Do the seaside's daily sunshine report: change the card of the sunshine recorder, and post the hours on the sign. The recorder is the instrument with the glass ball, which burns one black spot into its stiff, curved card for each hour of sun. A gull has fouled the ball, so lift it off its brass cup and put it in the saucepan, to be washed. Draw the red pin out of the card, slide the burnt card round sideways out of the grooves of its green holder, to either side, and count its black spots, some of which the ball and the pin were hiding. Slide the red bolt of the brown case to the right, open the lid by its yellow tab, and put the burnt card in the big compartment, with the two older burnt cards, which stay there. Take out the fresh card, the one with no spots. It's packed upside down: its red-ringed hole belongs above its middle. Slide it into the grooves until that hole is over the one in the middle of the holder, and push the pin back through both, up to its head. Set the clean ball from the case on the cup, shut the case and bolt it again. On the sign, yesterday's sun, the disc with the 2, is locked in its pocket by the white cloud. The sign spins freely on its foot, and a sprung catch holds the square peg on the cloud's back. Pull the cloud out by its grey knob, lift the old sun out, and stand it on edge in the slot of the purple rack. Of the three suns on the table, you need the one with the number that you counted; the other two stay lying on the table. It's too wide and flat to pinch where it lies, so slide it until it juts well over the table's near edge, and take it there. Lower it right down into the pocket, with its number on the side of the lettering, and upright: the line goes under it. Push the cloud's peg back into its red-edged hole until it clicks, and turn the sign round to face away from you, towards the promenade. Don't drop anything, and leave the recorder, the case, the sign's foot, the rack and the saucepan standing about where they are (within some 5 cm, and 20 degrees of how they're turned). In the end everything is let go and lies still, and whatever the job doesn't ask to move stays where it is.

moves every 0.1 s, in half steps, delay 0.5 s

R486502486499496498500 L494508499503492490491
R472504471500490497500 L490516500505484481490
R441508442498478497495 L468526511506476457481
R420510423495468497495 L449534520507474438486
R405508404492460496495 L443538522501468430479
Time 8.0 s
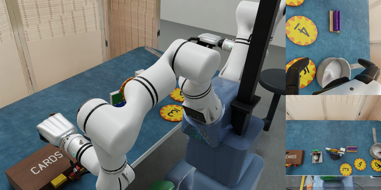C533 R565636567434575507439442554103e635568528 L433639411487574566435443550103e481571343

R402508399492460496500 L448544521495466427486
R401506395493458498500 L471536518493462439482
R401504392493458498500 L485530507485462453489
R404502390495458497494 L513532497484456464484
R406502388496458498494 L523528490483450475489
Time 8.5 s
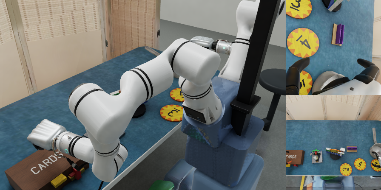C533 R552638555436577494429445544100e631568531 L426647413500573568411470533075e477564347

R406502388496458498495 L548532480481440489493
R404500390499460498500 L563532473479434499500
R403500388502460499500 L583534467481434508500
R404504390503462498500 L583528467485436517500
R402508394506464495493 L584532471487440518500
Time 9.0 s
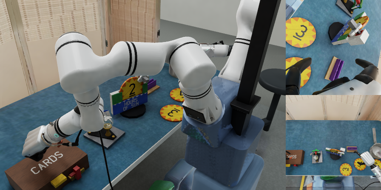C533 R528639529445578468416449519092e617568538 L421656413508577563401514496042e467551366

R401508395508466494493 L578534476491442520500
R398512395509470493500 L554536490494458512500
R398518397512472493500 L532536498497474505500e524540550
R396528401517476489500 L508516504500488503500e510504538
R395534407522478485500 L504506505
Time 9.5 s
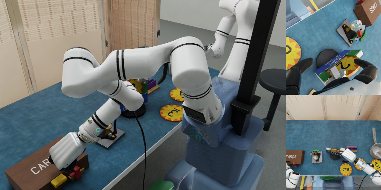C533 R504640501461579453414451488086e595571540 L437663404469583546421505439037e462570389

R404544415522482483500
R412550425522486483500
R445548447514490486500 Le499486518
R471538464509492493500 Le499484521
R491526489506496495500
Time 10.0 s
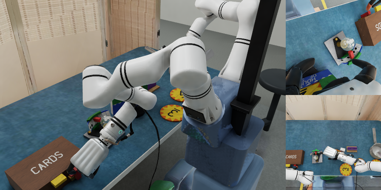C533 R478645477480587456416461462080e568572533 L446670402452581532441497419037e467586403

R499510496
hold
hold
hold
hold
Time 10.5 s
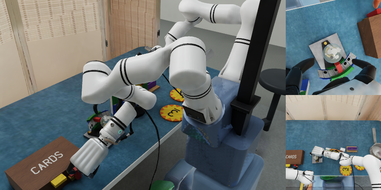C533 R463655463494594466417476450080e549573519 L446670402452582532440497420037e467584405

hold
hold
hold
R499512496 L491512505
R498522491 L485526510
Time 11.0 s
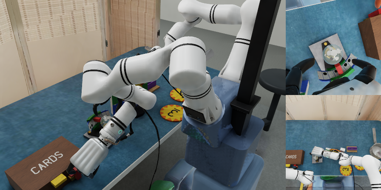C533 R463655462495594466417477450080e548573517 L446670402452582532441497420037e467584405

R499534486 L483532514
R499538486 L483530514
R500536484 L489518509501500502467
R502530486498498501500 L498506504501500502467
R501516492498498501460 L502500499500500500488
R500508497501498502460 L502502499500500500488
R499500498500500500460 L502502499500500500488
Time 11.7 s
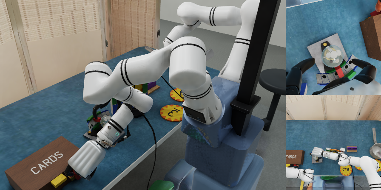C533 R462660461495594467416477450080e547576515 L443674403452582532441497419037e468586406

R499500498500500500460
R500500497500500500460
R500500497500500500460
L510500510
L518500519
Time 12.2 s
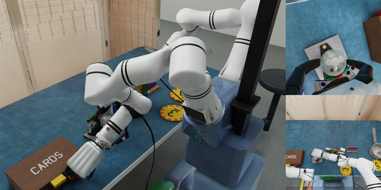C533 R462665460494594467417477449053e546581513 L442676404451581532441497419018e469587407

L523500525
L523500525
L514500517
L505500506
L501500502499500498522
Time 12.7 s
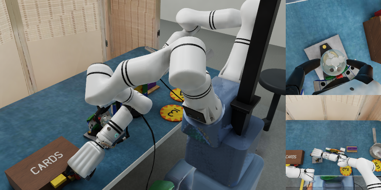C533 R462665460494594467417477449053e546581512 L443676405451581533441497419018e469587407

L501500502499500498522
L501500502500500500515
hold
hold
hold
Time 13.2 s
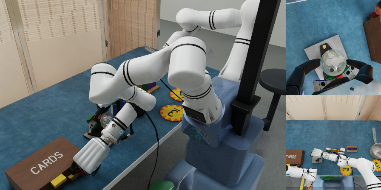C533 R462665460494594467417477449053e546581512 L446676409451581532441496419018e471589411

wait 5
R500482500 L509486495
R500462500 L518470488
R497442502500502503490 L519462469498500501513
R495434504500504503490 L515464458497502502513
R492430535497510505490 L496474424499504508525e482482468
R488428566496514511490 L475482398503506513520e479484448
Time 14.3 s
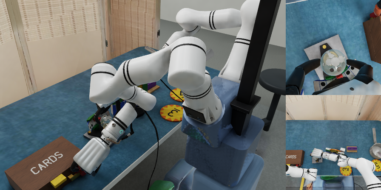C533 R462665460495594467417477448053e546580513 L446675409451581532441497419028e471588411

R485426599497520515490 L454486401512506516516
R486424608497520515490 L439486421525504518509
R495434609497520512490 L448494454520504512506
R504448604497520510490 L464502477511502507500
R520462612498522507490 L481504495507500505500
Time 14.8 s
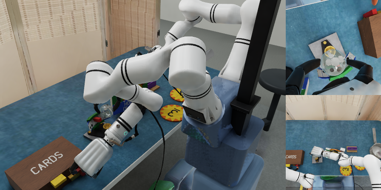C533 R462652465491595469416476451053e550571520 L448668399448578536439496421049e468585406

R530466624499526506490 L494500492
R541476631500528503490 L499500493
R548484628500526500490 L501500494
R557494626500526497490 L499498493
R561498625502528496490 L499498493
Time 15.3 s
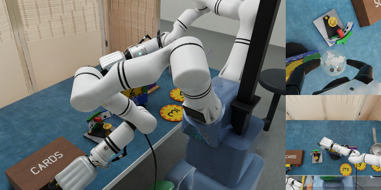C533 R462638491477593471412468466053e562563531 L437667388442565549436501423059e464582392

R568504620503528495490 L499498496
R571508615505528493490
R576512611505528491490
R580514610505528491490
R585516606507528489490
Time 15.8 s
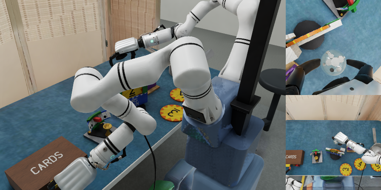C533 R474635524472593477406469487053e577557538 L436667387441565549436501423059e464582392

R590520603506528488490
R592520596506528488490
R595524596508528488490
R598524591508526488490
R601524588508526488490
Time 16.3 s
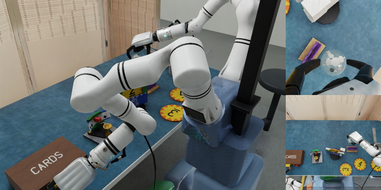C533 R493639552476596489403477509053e589552540 L436667387441565548437500423059e464582392

R605522587508526488490
R607522583508526488490
R612524579512526486490
R612524577512526486490
R604528566512526486490
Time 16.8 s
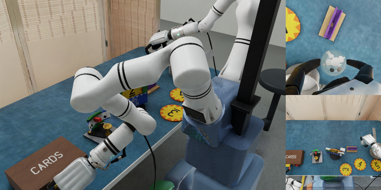C533 R518646576486599499406487530053e597549540 L436667387441565548437500423059e464582392

R594530560512524486490
R560532534507518492490
R535528521506512495490
R511516507503506498490
R502504503
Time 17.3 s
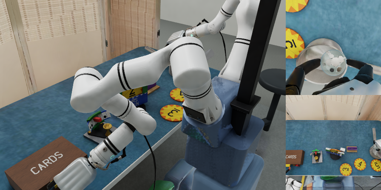C533 R546652596500600510413495550053e602550540 L436667387441565548437500423059e464582392

R495498504
R497498502
hold
hold
hold
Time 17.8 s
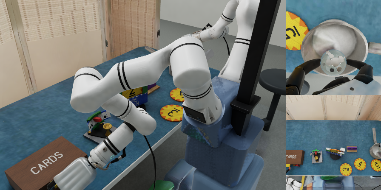C533 R558659602509599514419499559053e602555541 L436667387441565548437500423059e464582392

hold
R501516502 L491510507
R501532502 L481520515
R503552500 L476524522
R500560500 L477524523
R503562500 L487514516502500499460
R502562499 L495506509502500499460
R501552502 L493482508502500503462
R500544500 L490466510506500508463
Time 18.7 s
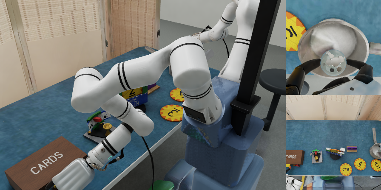C533 R558663603509598515420498560053e601559541 L434669388441565548437500422059e465583392

R500524500 L481442518510502513462
R500510497 L475426523511502514490
R500500500498500501527 L465422530511502514490
R500500500498500501527 L461426534511502514490
R501500502500500500521 L452430539510500515490e492458493
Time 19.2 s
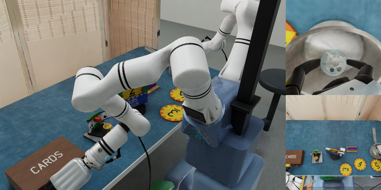C533 R558676604508599515420498559053e600572541 L432670390440564549437500422044e464582393

R502502499500500500506 L447432542510500515490e493460495
L443438548511500514490
L440444550510502513490
L437454553510500513490
L436460551509500511490
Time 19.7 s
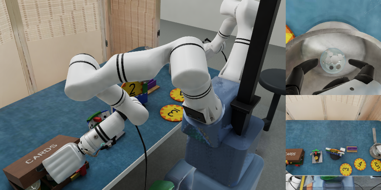C533 R558678604508599515420498559065e600575540 L425654395435554554437501422044e462573393

L434470552507500509490
L433478554509500508490
L433486554509500508490
L433494554506500508490
L439500549505498506490
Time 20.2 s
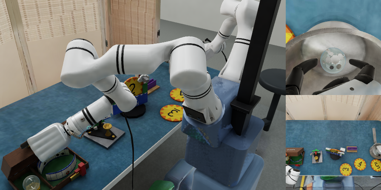C533 R558678604508599515420498559067e600575540 L412642406430543557437500423044e461565394

L447504542504498505490
L459506535e503526513
L467506529e505526509
L472506525
L473504524504500505490
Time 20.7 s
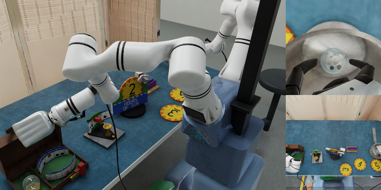C533 R558678604508599515420498559067e600575540 L396639419428536559436500423044e462564399

L484500515
L492496509
L497494505501502502527
L497494505500502500527
L497494505500502500521
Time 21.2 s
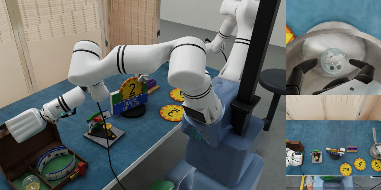C533 R558678604508599515420498559067e600575540 L387641426427535559437500422044e463569402

L499498506501500502506
L499498506
hold
hold
hold
